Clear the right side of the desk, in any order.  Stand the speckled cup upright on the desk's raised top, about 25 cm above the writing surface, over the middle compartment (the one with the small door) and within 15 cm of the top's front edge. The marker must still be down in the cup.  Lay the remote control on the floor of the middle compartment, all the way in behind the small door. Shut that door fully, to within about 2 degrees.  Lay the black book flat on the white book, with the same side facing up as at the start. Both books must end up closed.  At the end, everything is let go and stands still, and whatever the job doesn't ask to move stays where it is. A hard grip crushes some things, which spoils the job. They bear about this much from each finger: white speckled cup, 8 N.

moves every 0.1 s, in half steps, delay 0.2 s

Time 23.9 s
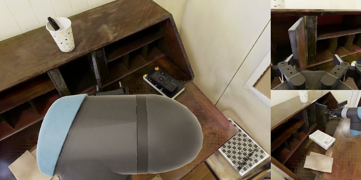C554 R471656371479526594598500521085

R540494519500494500500
R539494522
R540492526500494500500
R541492530502494499500
R536490528
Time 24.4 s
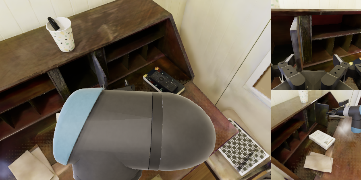C554 R477656374476527593597500524085

R535490531502494499500
R533492532
R535494535502494499500
R536496537502494499500
R532496533
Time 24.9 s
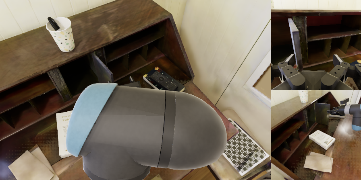C554 R482656378474527593596500527085

R520494516
R510494497
R510472472
R514448451
R520426437
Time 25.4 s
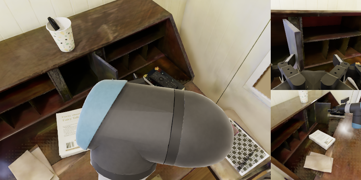C554 R485656381472526592596500529085

R524412427
R520430441
R514448458
R510468476
R507482487
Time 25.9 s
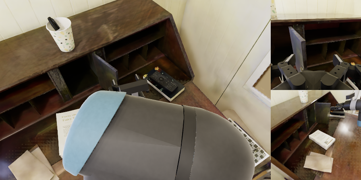C554 R488647372472526592596500529085

R504488495
R504492498
R502494499
R503496501
hold
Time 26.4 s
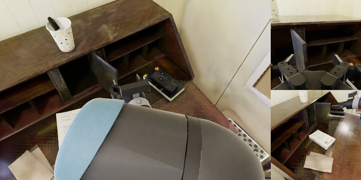C554 R489644370472526592596500529085

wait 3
R502504504
R508510510496498497500
R520522519492496493500
R533536530487494489500
R547550540482492485500
R561562549478488480500
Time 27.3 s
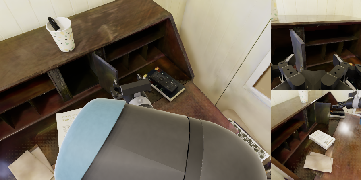C554 R490644371471528592595499530085

R576572554474486478500
R587580555472482474500
R598584553470478475500
R606586551470474478500
R612586546469472481500
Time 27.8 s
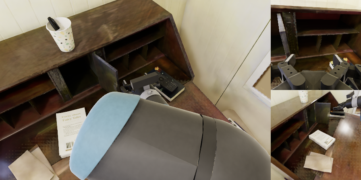C554 R499653377470541586593493536085

R617582538472468486500
R619574530474468489500
R621566520477466495500
R619556512481466499500
R617546504485468501500
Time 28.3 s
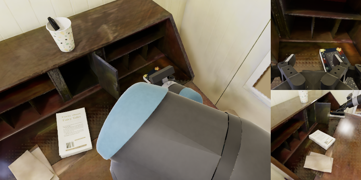C554 R516665384463557573585490551085

R612534500489470506500
R607524496493472508500
R599516493497476511500
R591510491498480513500
R579504491500482512500
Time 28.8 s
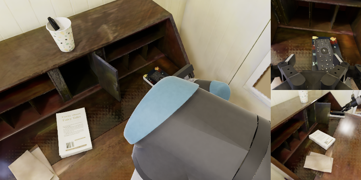C554 R533672385451562562576495565085

R568502490501486511500
R555500492503490510500
R540500494502492508500
R526500497503496505500
R515502499
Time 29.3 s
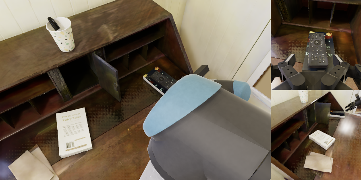C554 R544672383442559557570499572085

R509502500
R505504502
R503504501
R501504502
hold
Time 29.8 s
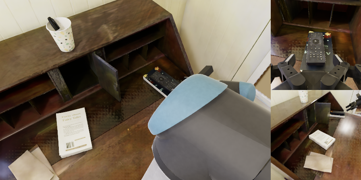C554 R547672383441557557569500573085

hold
hold
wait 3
R493514508
R479550528
R463584545
